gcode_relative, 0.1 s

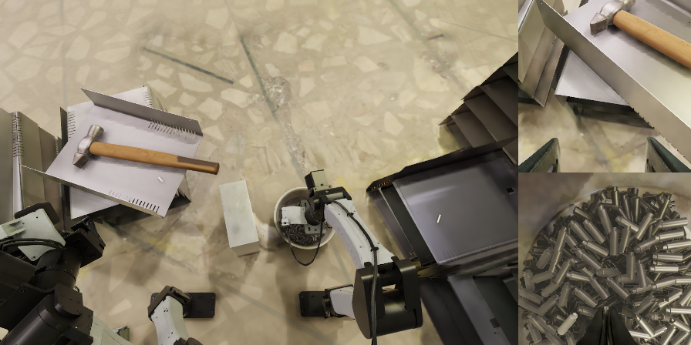R 239 -156 51, -4 18 -98, 100 6 -3, 3. L 164 354 385, 69 39 -61, 49 -87 0, 55. Camera 67 -17 881, 40 1 -92, -1 -100 -1

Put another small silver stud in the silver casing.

T1 G91 G1 X0.6 Y0.9 Z5.7 A0.0 B0.0 C0.0 S0.0
T2 G91 G1 X0.0 Y0.0 Z0.0 A0.0 B0.0 C0.0 S55.8
